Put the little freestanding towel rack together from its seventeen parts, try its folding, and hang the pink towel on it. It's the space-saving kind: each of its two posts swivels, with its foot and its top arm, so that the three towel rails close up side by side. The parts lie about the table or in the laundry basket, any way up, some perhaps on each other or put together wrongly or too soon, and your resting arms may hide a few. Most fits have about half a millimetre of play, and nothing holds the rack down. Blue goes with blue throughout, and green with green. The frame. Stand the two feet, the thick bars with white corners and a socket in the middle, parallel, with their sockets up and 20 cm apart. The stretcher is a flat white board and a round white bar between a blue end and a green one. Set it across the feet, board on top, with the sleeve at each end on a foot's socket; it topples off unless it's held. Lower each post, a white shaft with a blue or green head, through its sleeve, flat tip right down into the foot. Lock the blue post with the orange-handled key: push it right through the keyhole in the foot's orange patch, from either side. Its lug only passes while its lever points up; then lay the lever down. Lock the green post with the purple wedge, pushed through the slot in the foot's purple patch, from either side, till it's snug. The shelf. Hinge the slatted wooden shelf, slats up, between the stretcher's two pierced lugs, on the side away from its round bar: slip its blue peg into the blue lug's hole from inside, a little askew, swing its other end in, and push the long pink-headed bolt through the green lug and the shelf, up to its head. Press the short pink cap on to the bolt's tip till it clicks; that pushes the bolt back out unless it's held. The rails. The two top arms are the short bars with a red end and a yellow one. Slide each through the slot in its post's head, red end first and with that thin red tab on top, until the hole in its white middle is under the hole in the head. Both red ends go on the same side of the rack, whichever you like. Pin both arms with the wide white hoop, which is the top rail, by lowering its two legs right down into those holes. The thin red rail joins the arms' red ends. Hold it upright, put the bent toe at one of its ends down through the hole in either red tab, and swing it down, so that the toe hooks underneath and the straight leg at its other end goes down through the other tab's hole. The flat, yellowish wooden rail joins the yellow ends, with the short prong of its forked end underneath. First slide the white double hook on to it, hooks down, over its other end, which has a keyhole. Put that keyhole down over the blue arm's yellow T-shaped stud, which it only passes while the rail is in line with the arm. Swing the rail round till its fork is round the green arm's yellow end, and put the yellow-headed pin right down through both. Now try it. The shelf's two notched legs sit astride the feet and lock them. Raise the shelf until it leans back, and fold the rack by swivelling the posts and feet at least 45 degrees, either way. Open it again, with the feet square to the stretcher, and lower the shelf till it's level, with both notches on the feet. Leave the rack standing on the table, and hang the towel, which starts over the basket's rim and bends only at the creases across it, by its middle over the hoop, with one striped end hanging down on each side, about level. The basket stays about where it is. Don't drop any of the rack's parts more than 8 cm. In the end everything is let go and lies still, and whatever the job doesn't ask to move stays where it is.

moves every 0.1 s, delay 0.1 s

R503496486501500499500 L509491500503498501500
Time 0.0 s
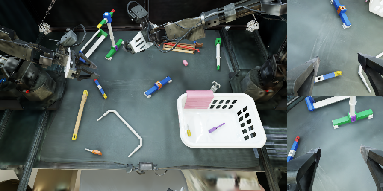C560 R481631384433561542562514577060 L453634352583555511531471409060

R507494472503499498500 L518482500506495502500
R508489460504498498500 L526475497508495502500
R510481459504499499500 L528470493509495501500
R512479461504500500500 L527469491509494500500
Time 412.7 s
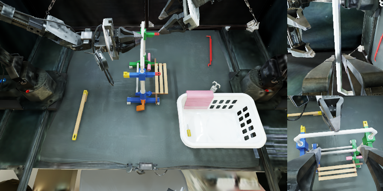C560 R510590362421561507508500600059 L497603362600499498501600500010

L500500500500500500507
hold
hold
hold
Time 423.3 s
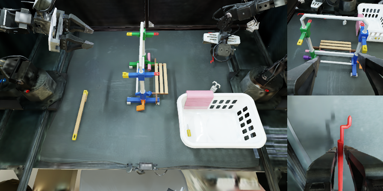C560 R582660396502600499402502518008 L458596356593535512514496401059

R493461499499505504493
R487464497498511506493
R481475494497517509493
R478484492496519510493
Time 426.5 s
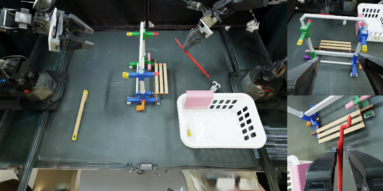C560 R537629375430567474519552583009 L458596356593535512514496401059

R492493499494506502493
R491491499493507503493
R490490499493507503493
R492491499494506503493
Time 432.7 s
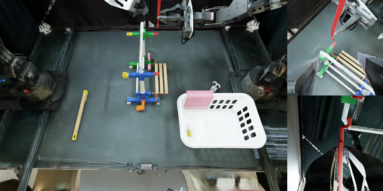C560 R510600387400499502498518402009 L495580372559563550565498424059

R501507497 L499498500
R501506497
R501505497
R501506497
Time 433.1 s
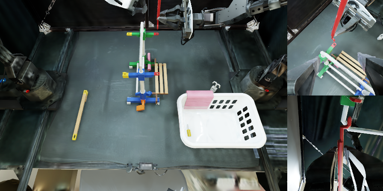C560 R510600387400499502498518402009 L495579372560563550565498424059

R501504498
R501502499
R500502499
hold
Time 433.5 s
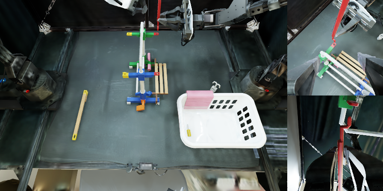C560 R510601387400500501499518402009 L495579372560563550565498424059

hold
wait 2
R499502500
R498503500
R498505499
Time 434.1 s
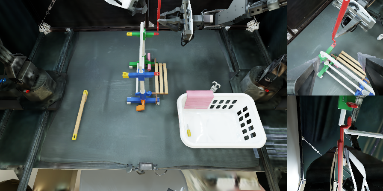C560 R510602387400500501499518402009 L495579372560563550565498424059

R498504499
R498503500
R499502500
hold
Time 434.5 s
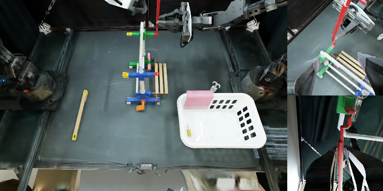C560 R509604386400500501499518402009 L495579372560563550565498424059

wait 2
R500501500
R500503501
R500504501
R500504501
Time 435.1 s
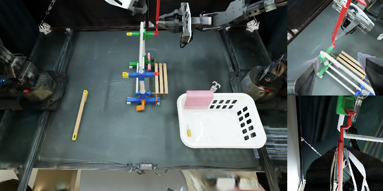C560 R509604386400500501499518402009 L495579372560563550565498424059

R500505502
R501505502
R501505502
R501505503
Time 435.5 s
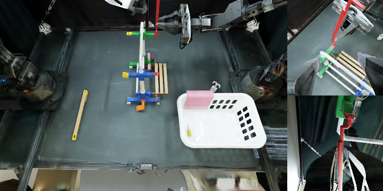C560 R509606386400500501499518402009 L495579372560563550565498424059

R501503503
R502502502
R501501502
R501500502
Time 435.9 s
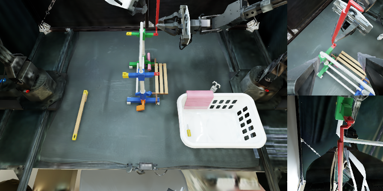C560 R509607386400500501499518402009 L495579372560563550565498424059

R501501503
R501501502
R501500502
hold
R501500502
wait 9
R500502500
R499504501
R499504501
R499503500
hold
hold
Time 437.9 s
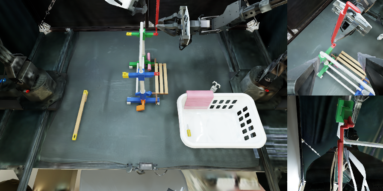C560 R509608387400500501499518402009 L495579372560563550565498424059

hold
hold
R500500498504499500493
R499499497508499500493
R500500496511500500493
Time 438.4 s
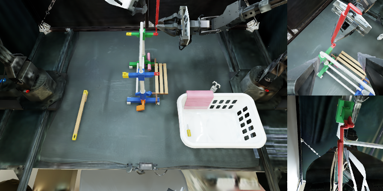C560 R509608387400500501499521402009 L495579372560563550565498424059

R500501494512500500493
R500501494511500500493
R499500491512499500493
R499500490512499500493
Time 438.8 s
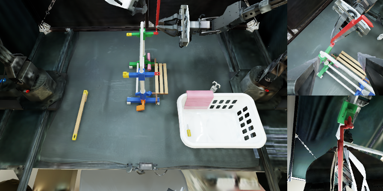C560 R509608386400500502498535406009 L495579372560563550565498424059

R499500491512499500493
R499500491512499499493
R499500491512499499493
R500500491512499500493
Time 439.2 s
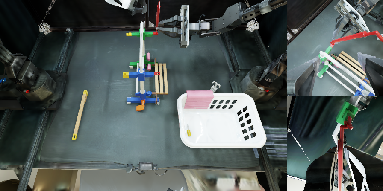C560 R509609385400500502498549413009 L495579372560563550565498424059

R499500491512499500493
R499500491513499500493
R499500491513499500493
R500501491512499500493
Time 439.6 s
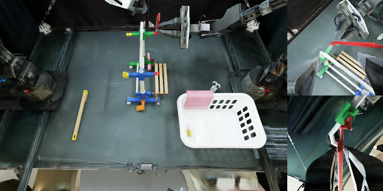C560 R509610383400500502498562422009 L495579372560563550565498424059

R499501492512499500493
R499501492512499500493
R499501491512499500493
R499501493508499500493
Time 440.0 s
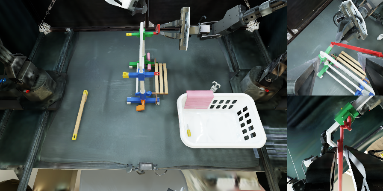C560 R509610382400500502498573432009 L495579372560563550565498424059

R500500494504499500493
R500500495
R499500495
R499499495
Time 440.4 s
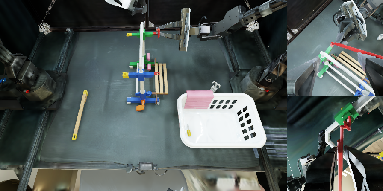C560 R509611381400500502498576435009 L495579372560563550565498424059

R499499496
R499499497
R500499498
hold
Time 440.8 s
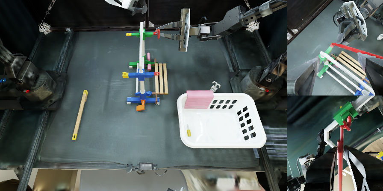C560 R509611381400500502499577436009 L495579372560563550565498424059

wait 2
R500501498504500500493 L500504486501504500500
R500500497508500500493 L500509472501507501500
R500501497510500500493 L499512462502510501500
R501502498510500500493 L498513459502510501500
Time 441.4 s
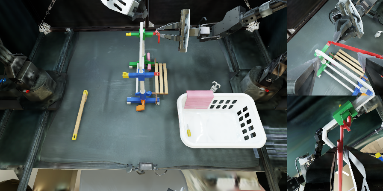C560 R509611380400500501499581441009 L496581367562563547562499421059

R501503498510500500493 L497512460502510500500
R500503498510500500493 L498512461501510500500
R500504498510500499493 L498513461500511500500
R500505498510500499493 L498513461499511499500
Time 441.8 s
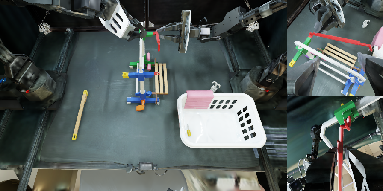C560 R509611379400499501499588453009 L496585353567563540551501414059

R500505498510500500493 L498513464499510499500
R500504500506501500493 L497509476500507500500
R500504500505501500493 L497507480500506500500
R500504501505501500493 L497508482499506500500
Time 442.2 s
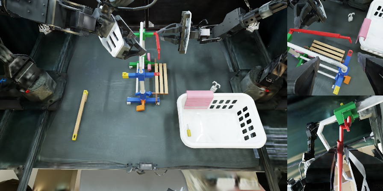C560 R509612378400500501499593463009 L496589341571563532542500409059

R499504501505500500493 L497508481499506500500
R500504500504500499493 L497506482499505500500
R500505500503500499493 L496506485499504500500
R500503501 L497505489499503500500
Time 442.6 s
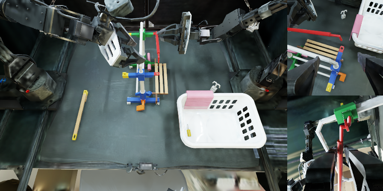C560 R509613378400500501499595469009 L496591335573563527536499407059

R500503500502500500493 L497505490
R500504501502500500493 L497504491499502500500
R499503501 L497505492
R499505500507501500493 L498504495
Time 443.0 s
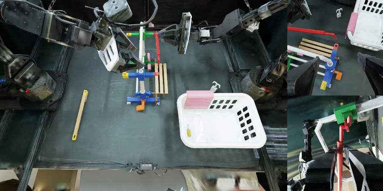C560 R509613377400499500499596472009 L496592332574563525534498406059

R500507500512501499493 L498503498
R500506499509500499493 L498502499
R500504500503500500493 L498503500
R500503501 L498502500
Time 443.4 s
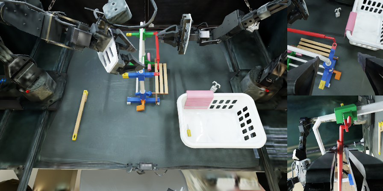C560 R509614377400500501500598483009 L496593331574563524533497406059

R500503501 L499502500
R500503501
R500503501
R500504501
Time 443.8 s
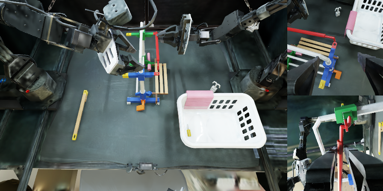C560 R509615377400499501499598483009 L495594331574563524533498406059

hold
hold
hold
hold
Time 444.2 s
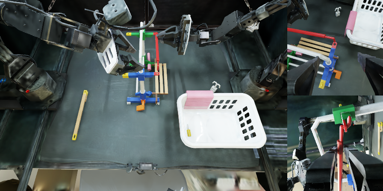C560 R509615377400500501499598482009 L495593331574563524533498406059

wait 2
R500501500502500499493
R500500499504500499493
R500501499504500499493
R500500499505500500493
R500500498505500500493
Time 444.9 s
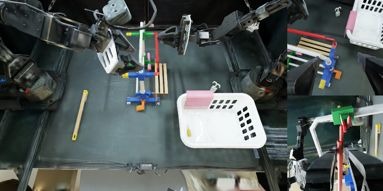C560 R509616377400500501500599486009 L495593331574563524533498406059

R500501498505500500493
R500501498504499500493
R500501498504499500493
R500501499505500500493
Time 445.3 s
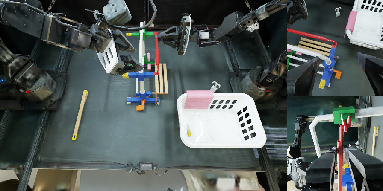C560 R509616377400500501500600492009 L495593331574563524533498406059

R500502499505500500493
R500502499504500500493
R500502499504500500493
hold
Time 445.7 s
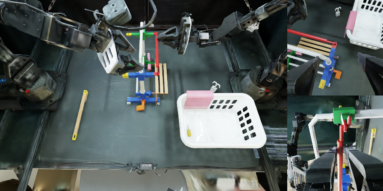C560 R509617377400500501500600498009 L495593331574563524533498406059

hold
hold
hold
R500500499500500500514
R500500498500499500510
